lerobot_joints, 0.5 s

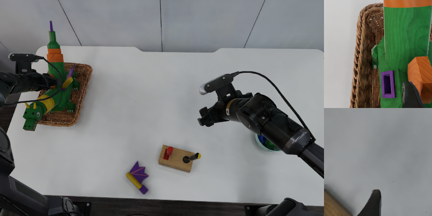R joints 35 77 -58 -15 45 14, 302 -146 240, 47 18 -86, 46 -89 7, 81. L joints 25 105 -71 -35 31 52, 445 442 181, 60 -2 -80, -3 -100 1, 34. Camera -3 -1 855, 44 3 -90, 1 -100 -3
{"right_j1.pos": 34.5, "right_j2.pos": 77.4, "right_j3.pos": -57.9, "right_j4.pos": -14.8, "right_j5.pos": 44.8, "right_j6.pos": 13.5, "right_grip.pos": 82, "left_j1.pos": 25.2, "left_j2.pos": 104.8, "left_j3.pos": -70.9, "left_j4.pos": -34.8, "left_j5.pos": 30.8, "left_j6.pos": 52.1, "left_grip.pos": 35}

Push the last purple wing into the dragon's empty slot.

{"right_j1.pos": 54.8, "right_j2.pos": 95.7, "right_j3.pos": -71.3, "right_j4.pos": -11.5, "right_j5.pos": 46.6, "right_j6.pos": 23.1, "right_grip.pos": 82, "left_j1.pos": 24.9, "left_j2.pos": 103.6, "left_j3.pos": -70.5, "left_j4.pos": -34.0, "left_j5.pos": 30.1, "left_j6.pos": 51.3, "left_grip.pos": 35}
